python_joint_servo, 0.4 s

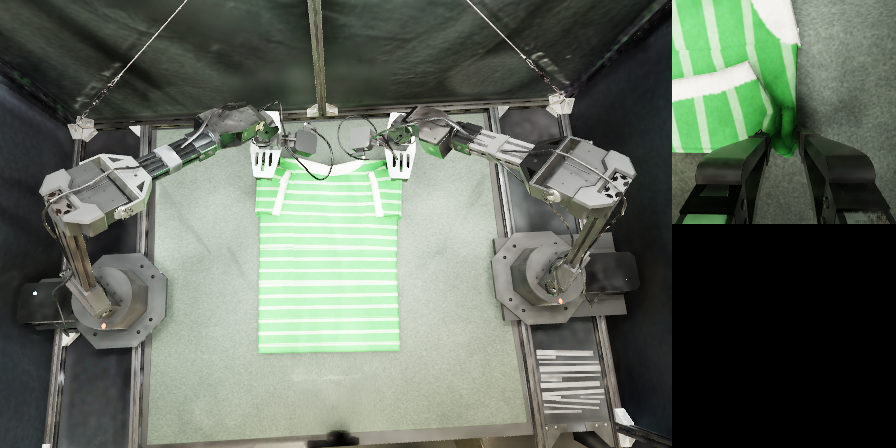R joints -45 21 14 0 53 -37, 290 -165 19, 0 6 -100, 100 -9 0, 18. L joints 42 27 2 -3 57 51, 312 123 20, 1 -8 -100, 99 -10 1, 10. Camera -66 -8 996, 21 -1 -98, -5 -100 0
right.servo_j([-0.778, 0.368, 0.238, 0.003, 0.923, -0.653])
right.gripper.move(0.018)
left.servo_j([0.729, 0.478, 0.029, -0.046, 1.001, 0.890])
left.gripper.move(0.010)

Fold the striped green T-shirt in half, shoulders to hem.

right.servo_j([-0.775, 0.361, 0.240, 0.005, 0.918, -0.653])
right.gripper.move(0.000)
left.servo_j([0.733, 0.472, 0.032, -0.045, 1.001, 0.885])
left.gripper.move(0.000)
